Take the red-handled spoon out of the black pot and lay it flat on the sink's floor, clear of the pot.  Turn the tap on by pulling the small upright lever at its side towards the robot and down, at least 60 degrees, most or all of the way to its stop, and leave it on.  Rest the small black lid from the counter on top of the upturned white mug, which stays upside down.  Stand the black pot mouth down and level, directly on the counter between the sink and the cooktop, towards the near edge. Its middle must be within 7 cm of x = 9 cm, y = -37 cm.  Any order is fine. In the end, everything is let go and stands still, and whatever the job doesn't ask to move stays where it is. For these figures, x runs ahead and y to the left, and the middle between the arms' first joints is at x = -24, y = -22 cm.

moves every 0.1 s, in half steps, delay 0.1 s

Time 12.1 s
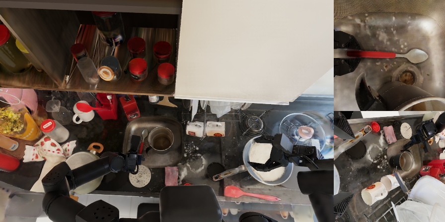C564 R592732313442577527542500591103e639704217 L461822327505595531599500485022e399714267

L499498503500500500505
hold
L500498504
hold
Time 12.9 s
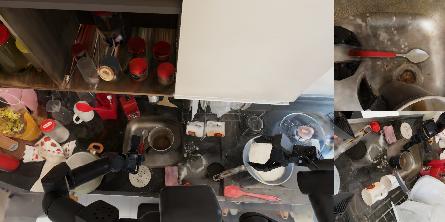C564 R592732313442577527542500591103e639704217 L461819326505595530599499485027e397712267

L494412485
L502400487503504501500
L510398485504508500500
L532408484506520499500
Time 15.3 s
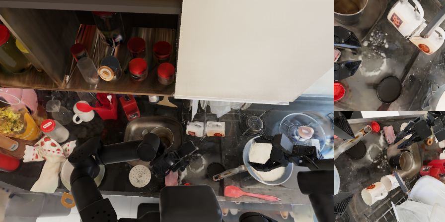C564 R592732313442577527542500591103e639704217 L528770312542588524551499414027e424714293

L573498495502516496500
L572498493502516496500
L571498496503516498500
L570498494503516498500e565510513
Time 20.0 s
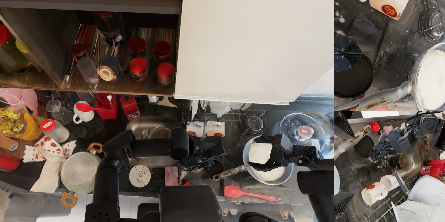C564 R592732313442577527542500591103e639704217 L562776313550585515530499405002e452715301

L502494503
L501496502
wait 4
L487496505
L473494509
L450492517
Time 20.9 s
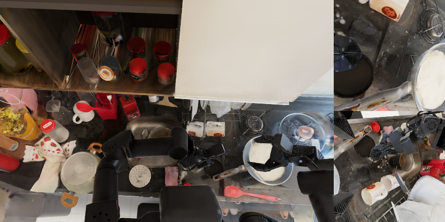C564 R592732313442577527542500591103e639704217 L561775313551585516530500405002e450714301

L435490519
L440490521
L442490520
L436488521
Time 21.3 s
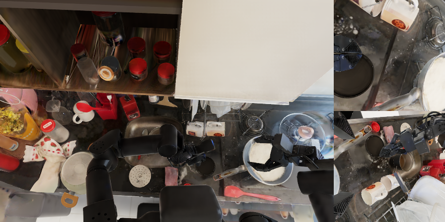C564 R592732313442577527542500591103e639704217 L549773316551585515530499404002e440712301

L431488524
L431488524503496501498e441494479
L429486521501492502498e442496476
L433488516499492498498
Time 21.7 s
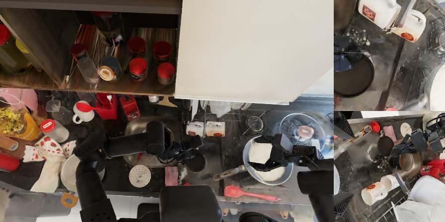C564 R592732313442577527542500591103e639704217 L536771321550585517531501405002e428709298

L432488519500488500498
L429486518500482500498
L433484516502482499498
R493500500500498500460 L432486514501480497498
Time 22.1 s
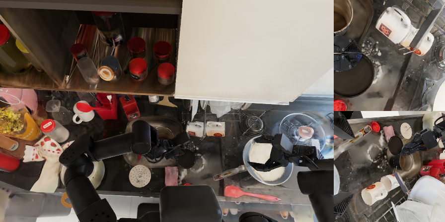C564 R592732313442577527542500591103e639704217 L521767324549584523541501409002e415707291

R486502499499498498460 L430484515499478498498
R484502500501498497460 L430486515500478500498
R471502498502498496463 L433484516502480499498e455492459
R457506497502498496478 L430484515500480500498e455492454
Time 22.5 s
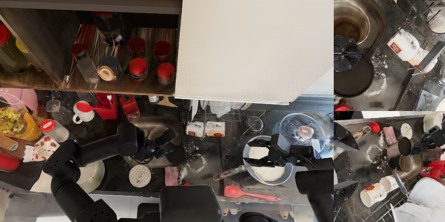C564 R589732313442577527541499591061e639703218 L509764327546584530553501415002e406704284

R450506494501496495488 L432488514499478498498
R448508493503496494500 L432486514499478498498
R441508495503496494500 L429486513500478500498
R441508495501496495500 L431484517502480499498
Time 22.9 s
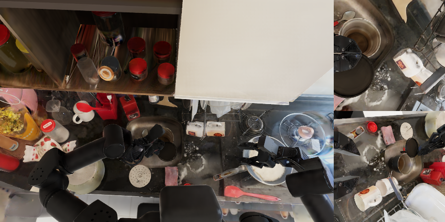C564 R577735312445579527540496592045e640702221 L494760331541583537566500425002e396700274

R442506496503496494500 L431486512500480500498
R440506496505496493500 L428486512500478500498
R441506495505496493500 L431486512500478500498
R444504495505496493500 L429486509500478500498
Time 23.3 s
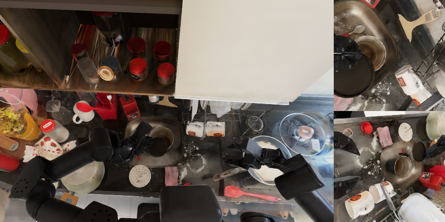C564 R567736311448581528538493592045e642700228 L482756333537583543575500434002e390694266

R443504498505496493500 L427486510500478500498
R444504500505496493500e513430562 L429488509498478501498
R445502502505496493500e508436569 L429486509498478501498
R455504505504498491500 L427484510500478500498
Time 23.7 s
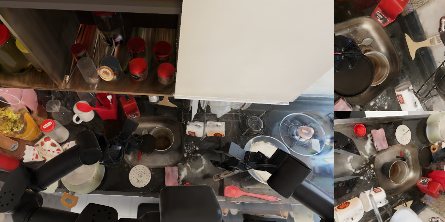C564 R554739310451583528536490593045e641696243 L466753336529583548586500448002e385686256

R446502503505496493500 L429486509500478500498
R435498508507492496500 L428488507500478500498
R440506512507494496500e453526594 L426486508500478500498
R442510508504496495500e463496577 L430486506498478501498
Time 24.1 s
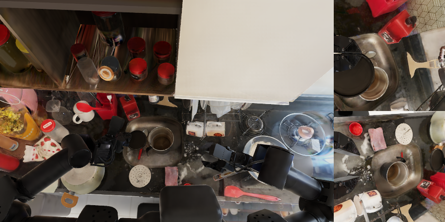C564 R544741310454584529534486593045e635702259 L454750338522583552592500460002e383679249

R450518513 L429486509498476501498
R450524517501498495500 L425484514501476502498
R451528512e467494551 L426484513501478502498
R452530514501496497500e472488544 L427484510500478500498e502460471
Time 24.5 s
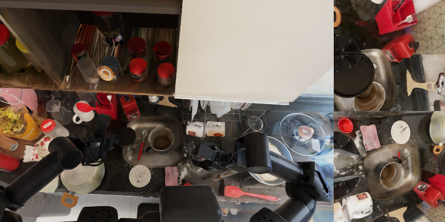C564 R533745312457585530532484593045e627704273 L440747339514583554597500475002e382673242

R455532519503498494500 L425484511500476500498e503460473
R454530513 L424492505498476501498
R452532514500498496500 L427492505498478501498
R453532515e465490539 L424486509500476500498
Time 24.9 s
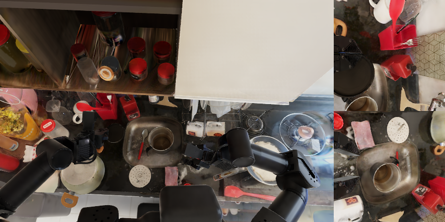C564 R524752315459586530531482593045e619704281 L426744341505583556600500490002e382666237

R454532513501498497500e470480536 L427486510500476500498
R458532515503496494500 L426486508501478502498
R453532515501498495500 L425484511501478502498
R453530515501498495500 L427486510498478501498
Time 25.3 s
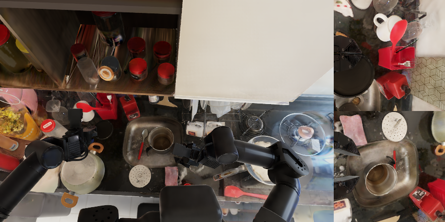C564 R514758318461587531529480594045e612703288 L412741343496583556600501506002e383663234

R454532517e459484533 L427488510499480503498
R452532516502498496500e461476532 L426490508499480505498
R460532519503498494500 L427494505496480505498
R459534517 L430496506496482505498
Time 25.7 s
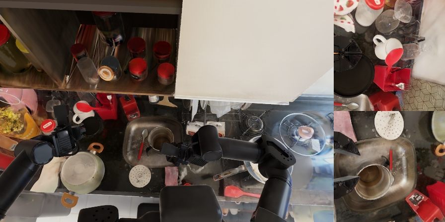C564 R504765321463587531527478594045e603703294 L397738344486583554598504521002e383662234

R462536518501500497500 L428498507497484506498e500496512
R463540512e462492518 L431500505497484506498e501498513
R471538510e472488516 L438504501494486506498
R486534515502498496500 L451504503495488503498
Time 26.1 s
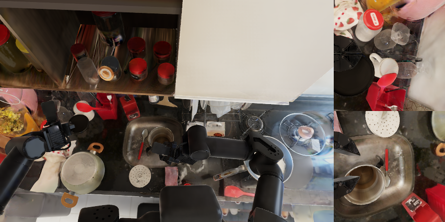C564 R496772324463588532526477594045e595703297 L382737345476584549594509531002e383662235

R489528513 L461500504498490504498
R489522509 L469502502499492503498
R492518507 L476502502498494501498
R495514503 L480502502
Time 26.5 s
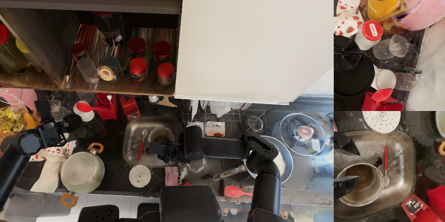C564 R493777327464588532525476594045e591703298 L374737346470584546592512538002e383664238

R495512503 L485502502498496501498
R495512503 L487502501
R497512502 L489502502
R497512502 L488502503500498500498
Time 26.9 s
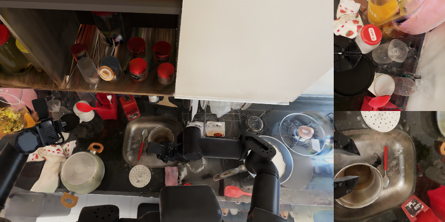C564 R492779328464588532525476594045e590704298 L371737346469584545591513539002e382665239

R498510504 L487502501498496501498
R498510504 L487502501
R498506501 L494502501
R500504500
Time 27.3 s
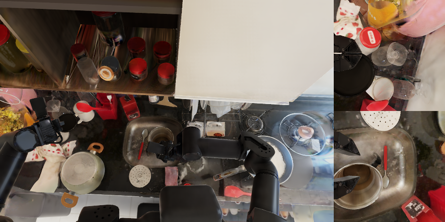C564 R492781328464588532525476594045e590705298 L369737346468584543590514540002e382666239

hold
hold
L497512511502490499498
L494522522502484499498
L498540533501478497498
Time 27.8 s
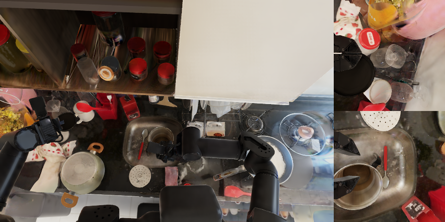C564 R492781328464588532525476594045e590705298 L368738348465584542588514545002e382668241

L496546541502470496498
L506544547501478495498
L510534550500486496498
L510518554501494497498
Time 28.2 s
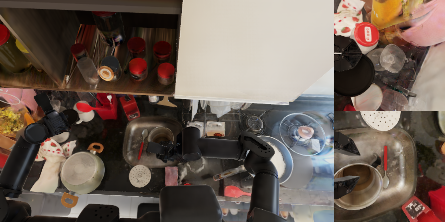C564 R492781328464588532525476594045e590705298 L367747356459584535579514560002e384682252

L515510558
L515502554
L517500546
L511498531
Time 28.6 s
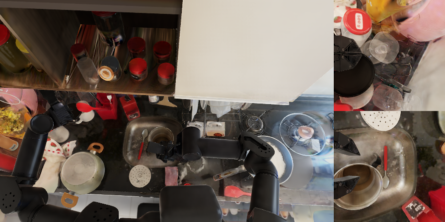C564 R492781328464588532525476594045e590705298 L368748365459584536579513560002e387691261

L510500525
L508500521
L508502518
L505500513
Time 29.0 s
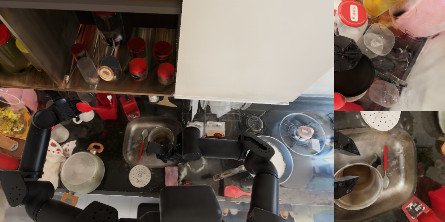C564 R492781328464588532525476594045e590705298 L370749370460584536579512560002e390694266

L503500510
L504500511
L504502511
L506502510
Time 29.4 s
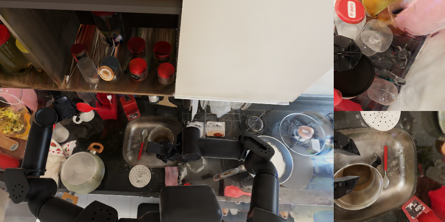C564 R492781328464588532525476594045e590705298 L371749372460584536579512560002e391695269

L504500507
L502500503
hold
hold
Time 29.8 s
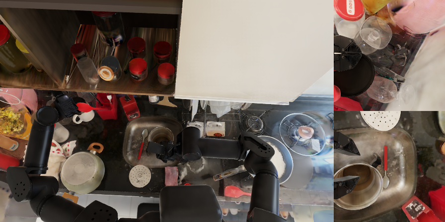C564 R492781328464588532525476594045e590705298 L372749373460584536579512560002e392695270

hold
L500502500
L502504499
L503506501
L503508501
L500500500
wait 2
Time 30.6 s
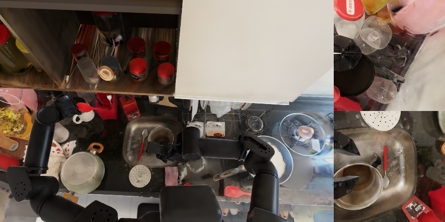C564 R492781328464588532525476594045e590705298 L372749373459584536579512560002e392695270

hold
hold
R498512501500496500494 L500502500
R498522501500492500494 L500504500
R499538503500488500495 L500504500
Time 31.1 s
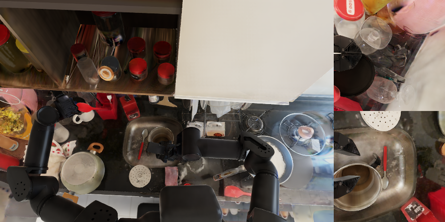C564 R491783328463588531523476594042e590705298 L372749373459584536579512560002e392695270

R498546508502486499500 L500506500
R499546505501492497500 L500506500
R494540506 L500504500
R492528502 L500504500500500500514
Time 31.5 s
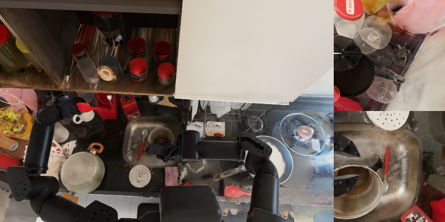C564 R491791330461587529517475595039e589705298 L372749374460584536579512560002e392695270

R496522500 L500504500500500500510
R496508500500500500462 L500504500500500500507
R497502499500500500462e501510495
R499500498500500500473e502510496
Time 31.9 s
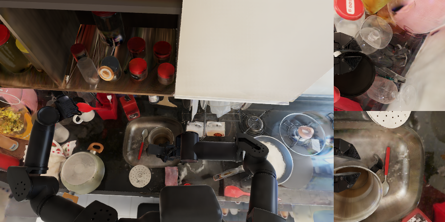C564 R490795331462588529517475595018e588707298 L372750373460584536579512560011e392695270

R497500495498500501492
R499500494498498501494
R499500494498498501494
R500500496500500500494
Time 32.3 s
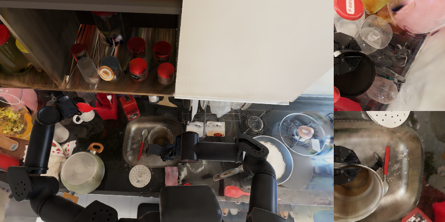C564 R490794331461587529517476596008e588708297 L372750374460584536579512560011e392695270

L500494500
L499490498
R500492500 L498482492
R500482500 L497472488502498499500
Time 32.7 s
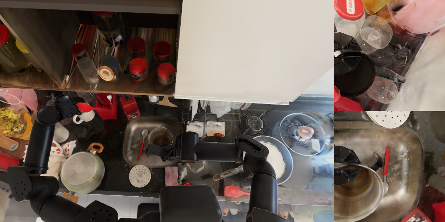C564 R490794330461588529517476596008e588708297 L372749373460584536579512560011e392695270

R499460503 L495466475506496499500
R496440509 L493466465508494498500
R490422510507500505494 L488468451508492498500
R490418503509500508494 L488468447510492497500
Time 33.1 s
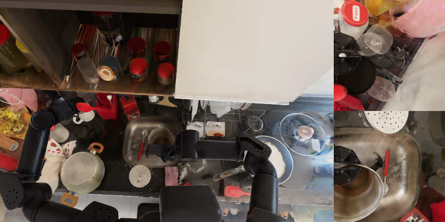C564 R490788328462588527516477596008e589706298 L372743369461583539577506563011e388691263

R491440505507500508494e514498496 L490480459504496500500
R491442501507500508494e513504495 L492488463504502502500
R490432490509502511494 L506488466507506500500
R486430487510500513494 L498486460504504502500
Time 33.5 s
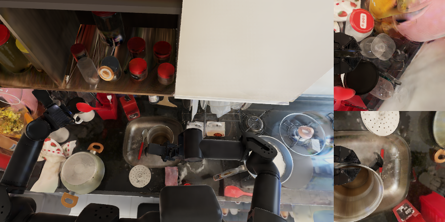C564 R489774326457585531517474595008e592704298 L372737361463581545577499564011e383679250

R488430491509500511494 L507492461505512504500
R491426489509502511494 L516492463507520505500
R490434494510502510494 L508494463504516507500
R492450498509502508494 L511492463505520509500
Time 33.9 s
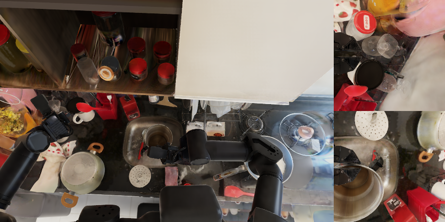C564 R488763322452581534519471594008e595704297 L375736356467578553582497556011e383666240

R494460497507500508494 L526490464509528508500
R495472503503500505494e507478505 L524488458509528508500
R497484506e504476507 L522490462508524507500
R499490514 L513492471507518505500
